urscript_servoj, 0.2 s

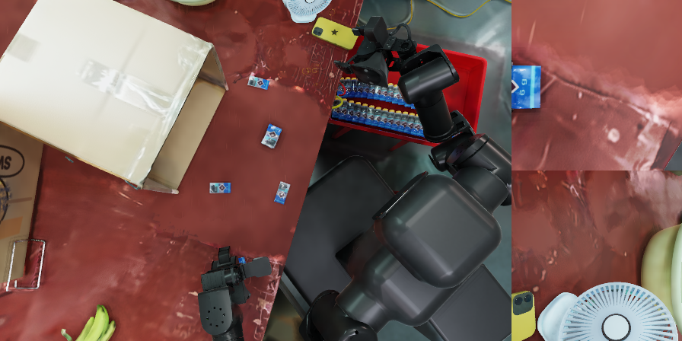R joints 7 -17 -17 -135 7 74 42, 461 -337 131, 78 21 -59, 27 -96 2, 105. L joints 69 71 35 -132 -23 -1 -72, 214 356 19, -7 -11 -99, -86 51 0, 27. Camera 298 182 1181, 7 -7 -100, -70 -71 0
servoj([0.1176, -0.3009, -0.2942, -2.3596, 0.1201, 1.2924, 0.7394]) # right
rq_move(0) # right
servoj([1.2030, 1.2407, 0.6172, -2.3070, -0.3987, -0.0196, -1.2577]) # left
rq_move(190) # left

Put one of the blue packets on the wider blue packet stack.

servoj([1.1701, 1.2531, 0.6373, -2.3901, -0.3578, 0.0952, -1.3132]) # left
rq_move(205) # left
